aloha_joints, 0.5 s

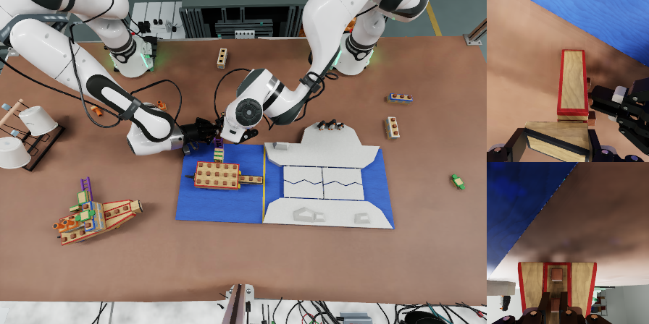R joints -13 46 43 -123 56 136 34, 360 -89 48, -41 80 -44, -88 -47 -2, 13. L joints -39 38 -12 -91 -24 117 -62, 344 -38 113, -46 -21 -86, 44 -90 -2, 63. Camera 826 30 936, -33 -2 -94, 0 100 -2
[-0.688, 0.664, -0.208, -1.593, -0.424, 2.037, -1.089, 0.71, -0.231, 0.797, 0.747, -2.138, 0.985, 2.370, 0.589, 0.14]

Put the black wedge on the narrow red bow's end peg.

[-0.689, 0.668, -0.207, -1.584, -0.423, 2.028, -1.091, 0.86, -0.225, 0.804, 0.742, -2.135, 0.980, 2.378, 0.583, 0.00]
